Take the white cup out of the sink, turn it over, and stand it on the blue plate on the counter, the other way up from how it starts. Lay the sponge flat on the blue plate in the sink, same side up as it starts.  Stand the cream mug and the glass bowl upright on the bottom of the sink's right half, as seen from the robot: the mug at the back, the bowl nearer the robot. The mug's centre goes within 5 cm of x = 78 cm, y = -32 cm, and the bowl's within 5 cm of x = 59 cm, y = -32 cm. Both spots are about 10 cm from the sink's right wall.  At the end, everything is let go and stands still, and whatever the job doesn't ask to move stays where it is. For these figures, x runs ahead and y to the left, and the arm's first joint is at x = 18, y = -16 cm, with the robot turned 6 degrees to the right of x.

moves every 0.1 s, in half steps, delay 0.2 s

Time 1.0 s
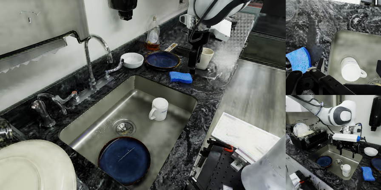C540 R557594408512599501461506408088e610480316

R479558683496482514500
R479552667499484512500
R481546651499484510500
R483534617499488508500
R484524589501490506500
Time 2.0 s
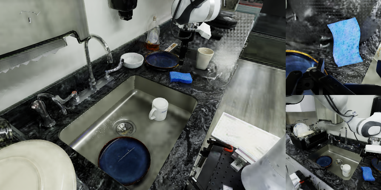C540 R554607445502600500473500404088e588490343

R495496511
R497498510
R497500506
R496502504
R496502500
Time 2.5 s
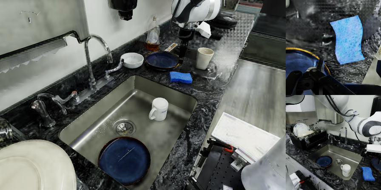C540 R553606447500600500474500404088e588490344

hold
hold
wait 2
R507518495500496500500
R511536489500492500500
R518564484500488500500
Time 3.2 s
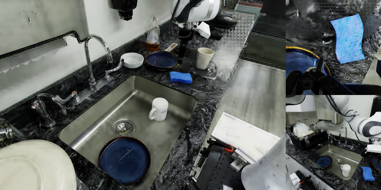C540 R553607447500600500474500403088e587491345

R525586479500486500500
R523594476502488500500
R521592478502490500500
R512584483502494502500
R506574487
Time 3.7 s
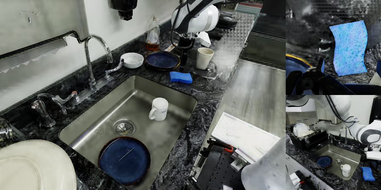C540 R556620445501600499481499402088e585493348

R503560492
R503546494
R503528494502498500460
R503514494502498500460
R501504494502498500460
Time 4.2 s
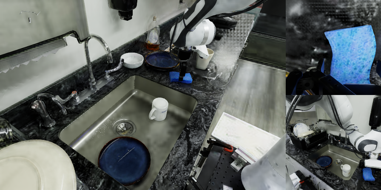C540 R557632444500600499482499402086e583496352

R500500496502500500460
R500500496502500500460
R501500494502500500460
R501482494502500500460
R501462494502500500460
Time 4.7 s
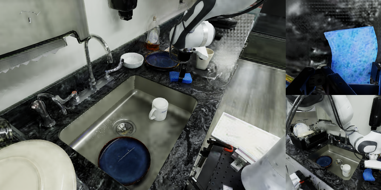C540 R557633444500600499483499402063e583497353

R501436492
R503414490
R508416487
R510428483
R514452481
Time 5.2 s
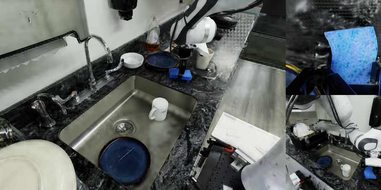C540 R555625446498600501484501401063e584495350

R514474481496502496490
R514486481497502494490
R514492483495502493490
R514490485497502494490
R514488487497502494490
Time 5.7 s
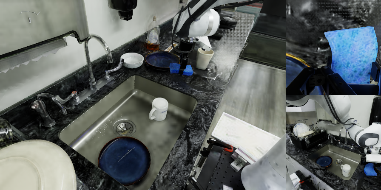C540 R556620445497600501484501401063e587492347

R509488489498504496490
R505490491
R501494494
R500498496
hold
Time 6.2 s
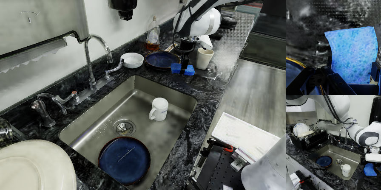C540 R557619443500600500483500402062e587491346

hold
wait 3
R486502482
R472502461
R445502419
R420500386
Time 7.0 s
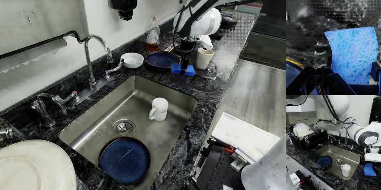C540 R556619441500600500482500402062e587490344

R403498360
R397496347
R399494344
R403494346
R405494348
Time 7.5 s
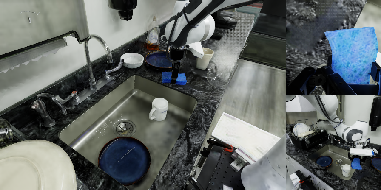C540 R539620417502600498483499402062e588487335

R404496350
R404496352
R402496354
R402498356
R400498358
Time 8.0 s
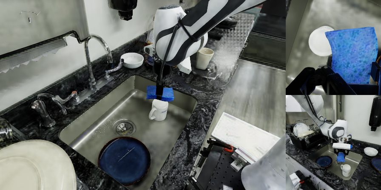C540 R520620386502600499483499401062e589483326

R400502358
R398508357
R401534366
R402562374
R415612402
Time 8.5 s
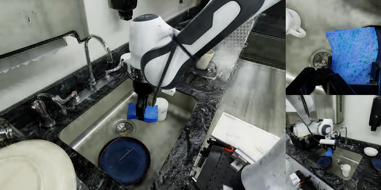C540 R502620356501600500483500401062e585484320

R424652427
R442678461
R453692485
R462674500
R467652508
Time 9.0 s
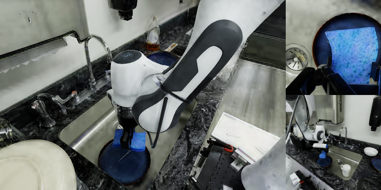C540 R494642340500600501483501401062e570491322

R467612510
R469580510
R469548509
R473528507
R475518505500500502526
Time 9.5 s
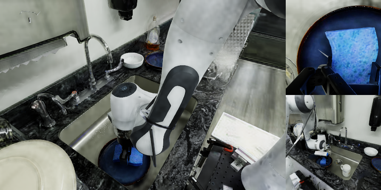C540 R493662341501600500483500401062e555502326

R477516505500500502526
R481516506500500502526
R483516504500500502520
R483516504500500502511
R485516504
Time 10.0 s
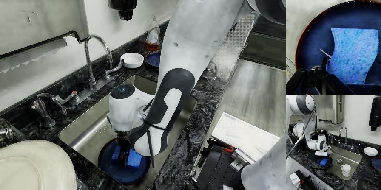C540 R491662341501600500483500401086e553504327

R485516504
R490512503
R494508501
hold
hold
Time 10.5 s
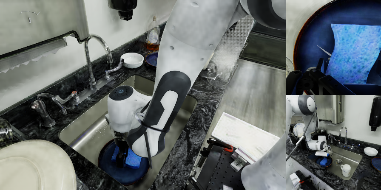C540 R490664341500600500483500401088e552505327

R500496500
R502496500
R502496500
R502496500
R502496500
R502496500
R502496500
R502496500
R502496500
R502496500
R502496500
R502496500
R504496500
R504498500
R504498498
R504500498
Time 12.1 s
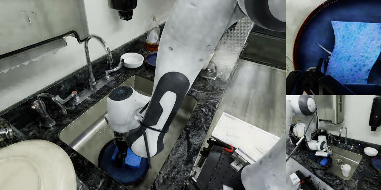C540 R489664342500600500483500402088e553504327

R504500498
R504478498
R504456498
R504428498
R506408497
R517402510499490494500
R528404523499480490500
R550422558500460484500
R564438588501442478500
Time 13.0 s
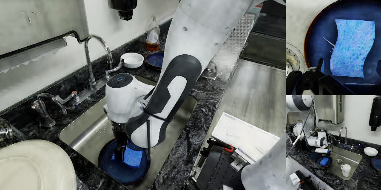C540 R489650344501600501486501401088e560498326

R576452607503432474500
R578458614503428474500
R573460615505424472500
R569460615507424473500
R565458616509424473500
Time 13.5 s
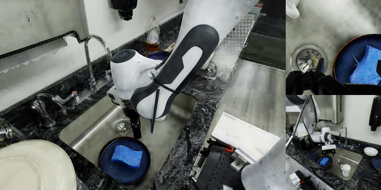C540 R503640364514599508526504403088e570492329

R563458616509424475500
R563458616511424475500
R563458614513426477500
R559462597510434479500
R549466580510442483500
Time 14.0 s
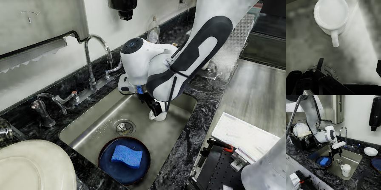C540 R517633388523594525568503427088e576489330

R532476556505456491500
R516484536503466494500
R504492517500480498500
R495496506500488502500
R490498501498492502500
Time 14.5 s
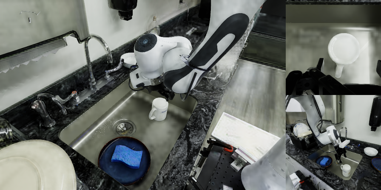C540 R525628400523590537585499447088e580487331

R490500501498494504500
R490500501498494504500
R490500501498494504500
R492498501
R496498502
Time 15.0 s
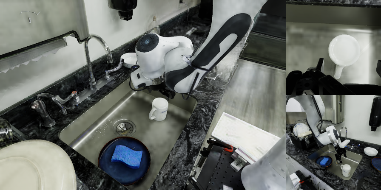C540 R525628400522590537586500449088e581487331

hold
hold
hold
hold
R500516500507508495500
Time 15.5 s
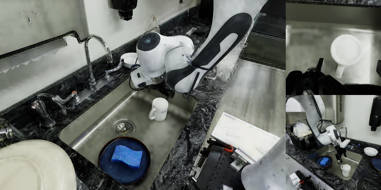C540 R524628400521591537587500451088e580488331

R500532502513516491500
R500552504520524484500
R495568507527530479500
R488578513529530479500
R482582520529528479500
R481582524524520485500
R483580526519514488500
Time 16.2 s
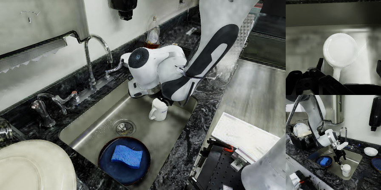C540 R526637398534584542579499438088e572492333

R490574531515508492500
R496566534513506493500
R503552541511504495500
R507542545508502497500
R511536546508502499500
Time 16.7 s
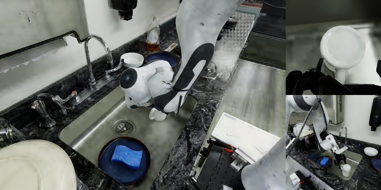C540 R527649401540580544576498435088e562500337

R515534546508502501500
R515530544506502501500
R515526542
R507522531
R497520522
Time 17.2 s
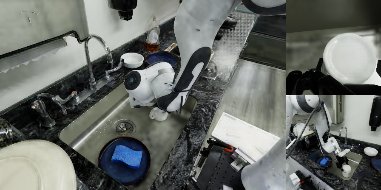C540 R532652407541580545576498434088e560503340

R490518515
R488518513
R488518513506500501460
R488518513506500501460
R489518511504502500460
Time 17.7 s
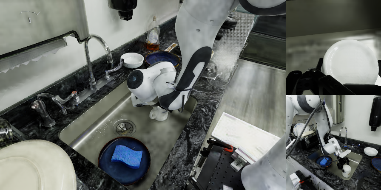C540 R533652408541580545575498434086e560503341

R491510505504502500460e489512505
R491494505504502500460
R493476505504502500460
R493452505
R494430503
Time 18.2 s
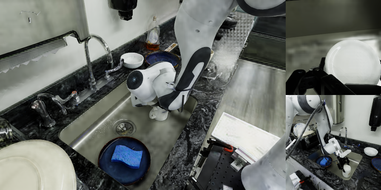C540 R532652409540579545576499434082e560503341

R496422502
R502424498
R509440493
R514456487
R516468484496502496490
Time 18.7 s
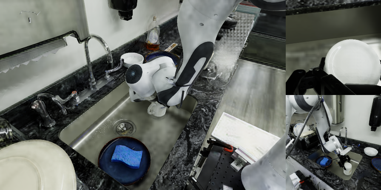C540 R529645411538579547576502435082e562501339

R516474484497502494490
R514474485499502494490
R509476489
R505482494
R504490498
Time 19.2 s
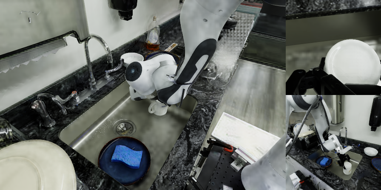C540 R531643410541579547575500434082e564499338

R504496500
hold
R500504502
R498504502
R496504502
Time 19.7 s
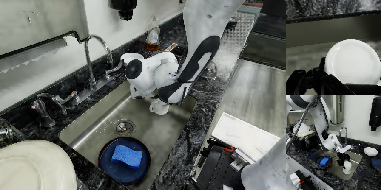C540 R532641409541578546575500434082e566497338

R496504502
R496504502
R498504502
R498504502
R498494502497512506490
R500484500497524512490
R500464502496542520490
R500444502495556526490
R502428502495566530490
R502422500496570532490
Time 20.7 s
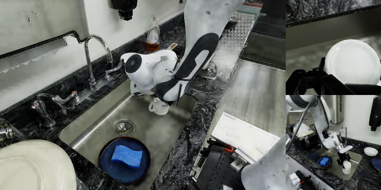C540 R532639408542583536562503421082e568496338

R502422500496572534490
R502424496496574534490
R504426496496576534490
R504428496496578532490
R504430498500578532490
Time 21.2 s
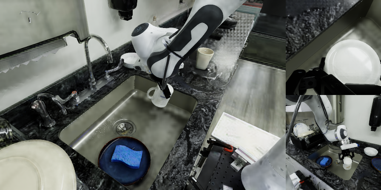C540 R533626408535593513519506402081e578490336

R506434503503578530490
R509440507507580531490
R515448508511580529490
R521458512517580528490
R522464517521580529490
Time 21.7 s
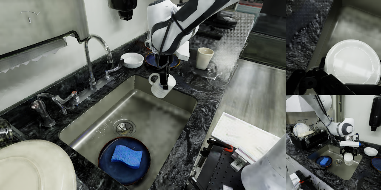C540 R534615409518598499469505405081e587486333

R524474521527580529490
R525478525529580527490
R527482527531580526490
R527484529533580524490
R528484533536580522490
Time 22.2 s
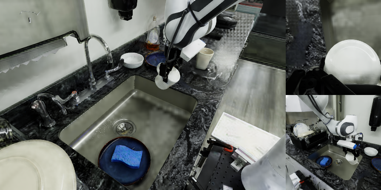C540 R537611413504600507427508432081e594483328

R528484535538578522490
R528486533536574520490
R526488533536570518490
R523490531535566514490
R518494532533562512490
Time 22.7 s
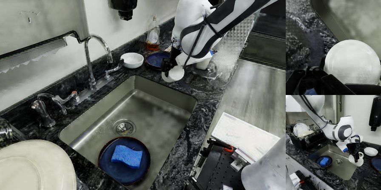C540 R543610419503596527403510476081e598482326

R514496532533560510490
R512500534533560508490
R512508538534562502490
R515514544535566496490
R512518554537568490490
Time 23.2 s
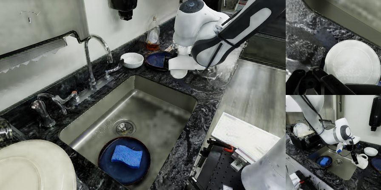C540 R548610424514589543402507517081e598482327

R507522559538568486490
R501526563538568482490
R499528564538568480490
R499530564540566480490
R499534564539564478490
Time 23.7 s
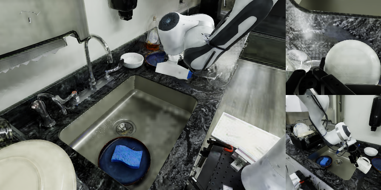C540 R554612429542577547420508559081e588486333

R497546558534554482490
R494558550528544485490
R492558537519528490490
R491550529513516493490
R492532521509508495490
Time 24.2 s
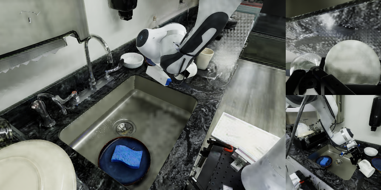C540 R555620436564564542444502583082e575495343

R494514517506504497490
R494502513506504497514
R495498511506502497507
R495498511504502496507
R495500509
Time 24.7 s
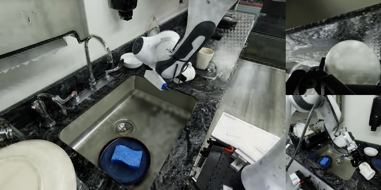C540 R555624438566563541446501584086e570499347

R497496508497502508500
R499490506490502519500
R499472506478500538500
R501454508466498554500
R507436507460496566500
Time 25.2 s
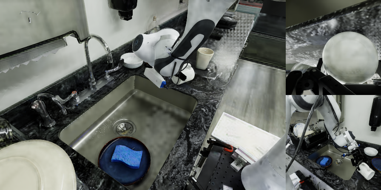C540 R554623439563567538448500586088e573497346

R514428502460494570500
R513438491462494572460
R506452483462492572460
R496472479462492572460
R492488481462494572460
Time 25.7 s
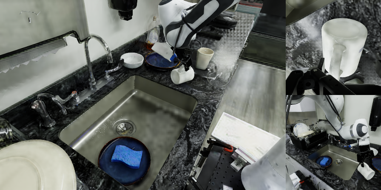C540 R555611441528595514450502586076e587490343

R489496487464494570460
R491500489462496570467
R491496493460496568477
R490496501460496568486
R489498509460498568500
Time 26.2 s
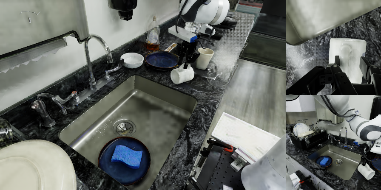C540 R554608437481597487448501585029e596489345

R488504513460498566500
R490508515468498555500
R492510517473498545500
R492516515482500530500
R494518513488500517500
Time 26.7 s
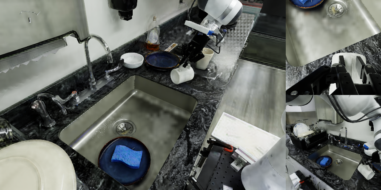C540 R552606435446577466447500585025e600494355

R497520512493500507500
R499518510
R501516508
R505518509
R507520507
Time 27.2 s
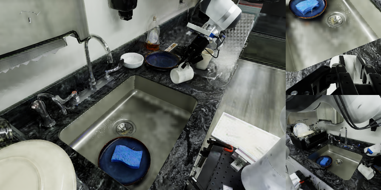C540 R551608436441571462446500584025e601498361

R507522507
R507522509500502502476
R507522509500502500476
R507518509500504500478
R509518509500504500485
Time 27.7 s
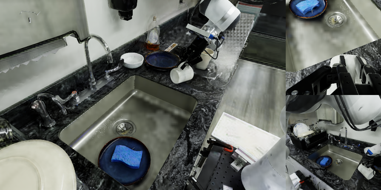C540 R550609436440571461445500584015e601499362

R509518509500504500485
R509518509500504500485
R509518509
R509518509
R509518507
R509518507
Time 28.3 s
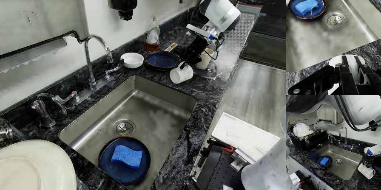C540 R550609436440570462446500584015e601499362

R509518507
R509518505
R507518505
R507518505
R507496505505498493490
R507474507510496487490
R504446519525492475490
R499418530539486462490
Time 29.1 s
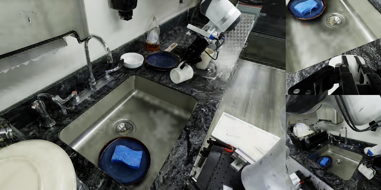C540 R551609437439570462446499584015e601498361

R483418544550484451490
R472428553555484446490
R467450561559484444490
R468472565558484446490
R474484569558482446490
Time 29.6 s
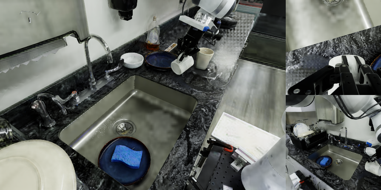C540 R548602447465592481436491576015e597494354

R478488570558482446490
R479486574558484446490
R477486578560484449490
R475486580560482449490
R472486583562480451490
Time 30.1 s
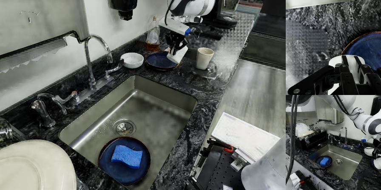C540 R542602461500599514423491563015e588494351

R470484585562480451490
R468484589562480451490
R468502585555482456490
R467522579550484464490
R473542559537490476490
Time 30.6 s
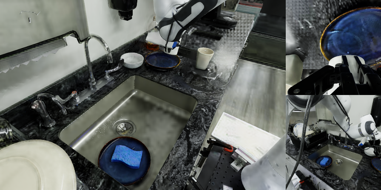C540 R538605473526583549413498549015e576499352

R479554544526494485490
R481546524517496492490
R481534512513496495490
R477518503512496497490
R476510499510496499490
